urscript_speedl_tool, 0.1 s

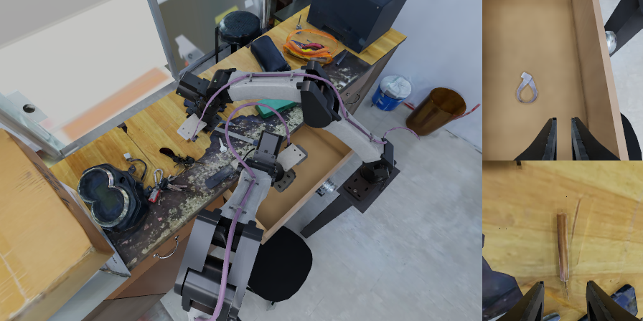R -148 697 487, -39 91 13, -76 -40 51, 30. L 141 690 309, 54 78 32, 60 -9 -79, 10. Camera 764, 0 89 45, 100 0 0

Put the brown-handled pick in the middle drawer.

speedl(in_tool([-0.009, -0.006, 0.000, 0.02, -0.04, 0.02]), a=5) # right
rq_move(169) # right
speedl(in_tool([-0.001, -0.004, -0.006, 0.01, 0.00, -0.04]), a=5) # left
rq_move(229) # left
